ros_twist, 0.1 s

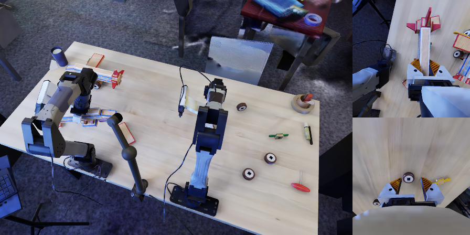R 368 -215 46, 3 1 -100, 98 19 4, 77. L 163 346 147, -5 38 -92, 95 29 7, 31. Camera -246 -248 1037, 51 17 -85, 32 -95 0

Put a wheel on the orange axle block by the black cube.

right_twist: {linear: {x: 0.000, y: 0.000, z: 0.000}, angular: {x: 0.03, y: 0.04, z: -0.01}}
right_gripper: {position: 0.077}
left_twist: {linear: {x: 0.000, y: 0.000, z: 0.000}, angular: {x: 0.00, y: 0.00, z: 0.00}}
left_gripper: {position: 0.000}
